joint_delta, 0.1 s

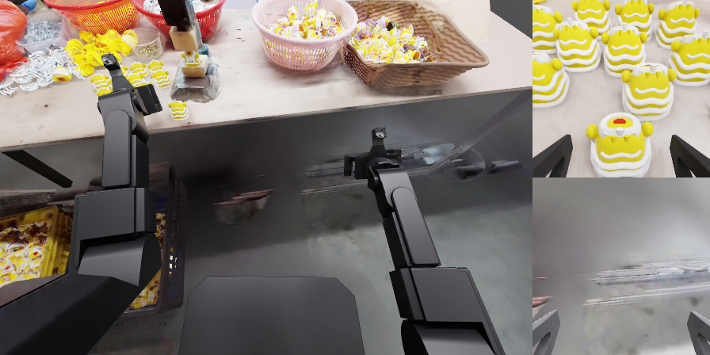R joints -5 9 1 -85 0 0 35, 602 -271 -82, 83 -8 -56, 1 -99 16, 99. L joints 26 -10 7 78 2 13 -50, 696 382 29, 75 32 -57, 39 -92 -1, 73. Torso joints 140. Base. Camera 218 26 442, 50 0 -86, 1 -100 1

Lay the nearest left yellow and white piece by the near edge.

L508500500485502498506501 B500500500
